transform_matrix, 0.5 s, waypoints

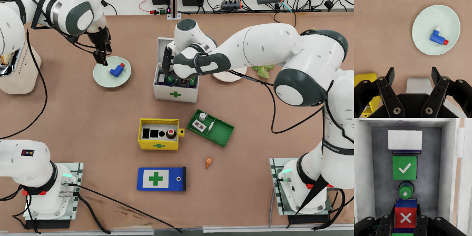R 444 -43 89, 0 0 -100, 99 -14 0, 33. L 457 285 259, 0 0 -100, 99 -13 0, 74. Camera -231 7 1070, 44 -1 -90, -3 -100 0
right matrix: 0.140 0.990 -0.001 0.444 0.990 -0.140 0.002 -0.043 0.002 -0.002 -1.000 0.089; gripper: 0.033
left matrix: 0.127 0.992 -0.005 0.457 0.992 -0.127 -0.002 0.285 -0.003 -0.004 -1.000 0.259; gripper: 0.074

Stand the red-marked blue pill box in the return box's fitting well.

right matrix: 0.135 0.991 -0.002 0.444 0.991 -0.135 0.009 -0.043 0.009 -0.003 -1.000 0.169; gripper: 0.000
left matrix: 0.132 0.991 -0.002 0.458 0.991 -0.132 -0.002 0.285 -0.002 -0.002 -1.000 0.259
